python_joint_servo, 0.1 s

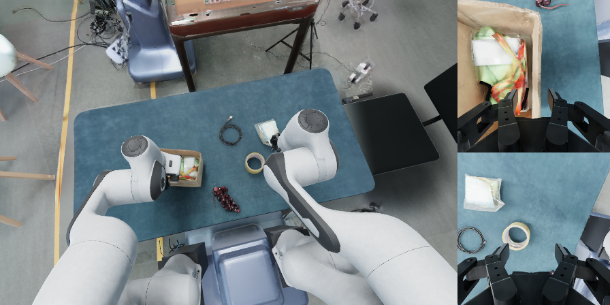R joints 4 -35 -1 -159 0 125 33, 346 -232 244, 2 1 -100, -96 -26 -2, 67. L joints -4 -16 -2 -155 0 136 53, 376 210 166, -6 1 -100, -97 24 6, 45. Camera 160 0 1022, 30 -6 -95, -20 -98 0
right.servo_j([0.067, -0.605, -0.015, -2.769, -0.004, 2.187, 0.574])
right.gripper.move(0.067)
left.servo_j([-0.074, -0.280, -0.037, -2.711, -0.007, 2.372, 0.927])
left.gripper.move(0.045)

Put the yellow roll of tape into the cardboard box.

right.servo_j([0.091, -0.529, -0.030, -2.786, -0.017, 2.272, 0.489])
right.gripper.move(0.060)
left.servo_j([-0.071, -0.389, -0.031, -2.692, -0.007, 2.263, 0.932])
